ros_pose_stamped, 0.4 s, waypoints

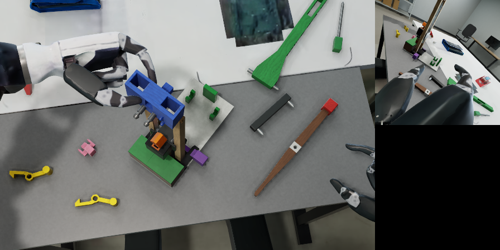R 320 -249 177, 52 84 -16, 77 -38 51, 56, tips 20 83 175, 23 156 191, 2 93 123, -16 98 125, -34 101 121. L 423 57 359, -68 -73 -6, 73 -68 0, 25, tips 12 92 169, 14 138 180, 20 94 118, 37 92 111, 53 94 119. Camera 182 26 1018, 27 -3 -96, -11 -99 0
right_pose: {position: {x: 0.3201, y: -0.2489, z: 0.1767}, orientation: {x: -0.543, y: -0.534, z: -0.630, w: 0.151}}
right_gripper: {position: 0.0558}
right_thumb: {thumb_x: 0.0205, thumb_y: 0.0834, thumb_z: 0.1754}
right_index: {index_x: 0.0228, index_y: 0.1562, index_z: 0.1905}
right_middle: {middle_x: 0.0017, middle_y: 0.0929, middle_z: 0.1229}
right_ring: {ring_x: -0.0162, ring_y: 0.0984, ring_z: 0.1247}
right_little: {little_x: -0.0342, little_y: 0.1008, little_z: 0.1209}
left_pose: {position: {x: 0.4227, y: 0.0571, z: 0.3594}, orientation: {x: 0.667, y: 0.291, z: -0.627, w: 0.276}}
left_gripper: {position: 0.0248}
left_thumb: {thumb_x: 0.0116, thumb_y: 0.0919, thumb_z: 0.1689}
left_index: {index_x: 0.0137, index_y: 0.1379, index_z: 0.1804}
left_middle: {middle_x: 0.0200, middle_y: 0.0938, middle_z: 0.1178}
left_ring: {ring_x: 0.0370, ring_y: 0.0920, ring_z: 0.1106}
left_little: {little_x: 0.0531, little_y: 0.0939, little_z: 0.1186}

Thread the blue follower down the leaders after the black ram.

right_pose: {position: {x: 0.3200, y: -0.2489, z: 0.1765}, orientation: {x: -0.544, y: -0.533, z: -0.630, w: 0.151}}
right_gripper: {position: 0.0579}
right_thumb: {thumb_x: 0.0203, thumb_y: 0.0843, thumb_z: 0.1752}
right_index: {index_x: 0.0228, index_y: 0.1558, index_z: 0.1906}
right_ring: {ring_x: -0.0162, ring_y: 0.0984, ring_z: 0.1245}
left_pose: {position: {x: 0.4318, y: 0.0513, z: 0.3583}, orientation: {x: 0.655, y: 0.286, z: -0.640, w: 0.281}}
left_gripper: {position: 0.0000}
left_index: {index_x: 0.0137, index_y: 0.1373, index_z: 0.1803}
